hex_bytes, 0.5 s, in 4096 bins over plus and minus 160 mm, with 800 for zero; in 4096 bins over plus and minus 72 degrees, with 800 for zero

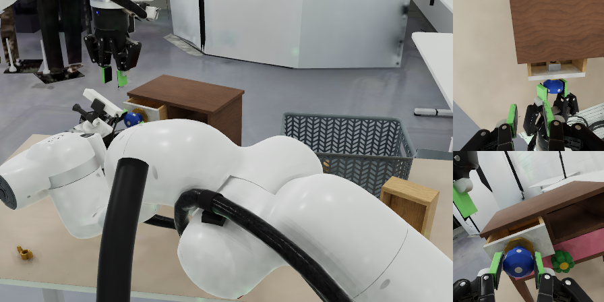R -208 469 1039, 48 -1 88, 80 40 -44, 38. L -243 385 1073, -3 100 -5, 87 0 -49, 34. Camera 671, 0 46 89, 100 0 0

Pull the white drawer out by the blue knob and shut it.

7FA8028148008007FFFEC800800800800800800952
